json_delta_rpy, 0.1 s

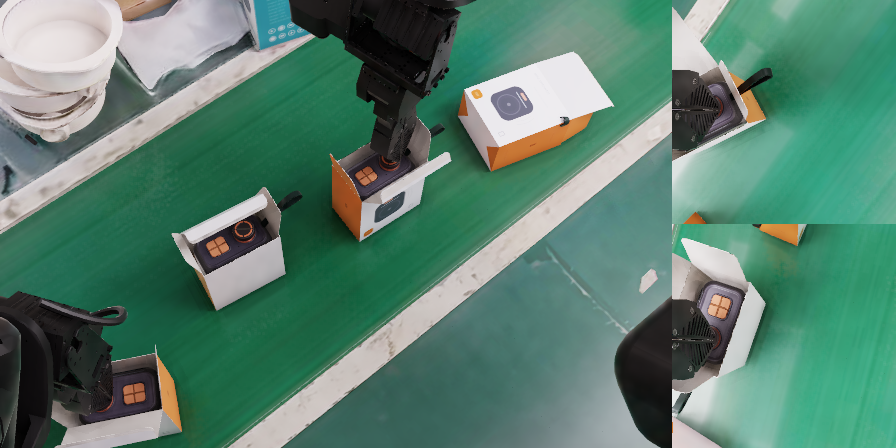R 485 -122 119, 0 0 -100, 25 -97 0, 0. L 451 311 115, 0 -1 -100, 58 -82 1, 0. Camera 120 254 954, 35 -28 -89, -62 -78 0

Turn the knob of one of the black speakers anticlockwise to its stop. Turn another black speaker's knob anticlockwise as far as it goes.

{"right": {"position": {"x": 0.3, "y": -0.6, "z": -0.1}, "rotation": {"roll": -0.2, "pitch": -0.1, "yaw": 4.1}}, "left": {"position": {"x": -0.4, "y": -0.2, "z": -1.5}, "rotation": {"roll": 0.2, "pitch": 0.0, "yaw": 4.4}}}
